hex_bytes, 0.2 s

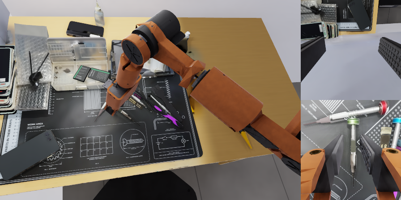R -29 582 237, -12 99 9, 59 0 80, 24. L -325 268 140, 2 100 -3, 11 -3 -99, 73. Camera 608, 12 90 41, 99 -13 0

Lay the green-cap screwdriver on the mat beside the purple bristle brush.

7F17FC8508077FF81BBA2800800800800800800000
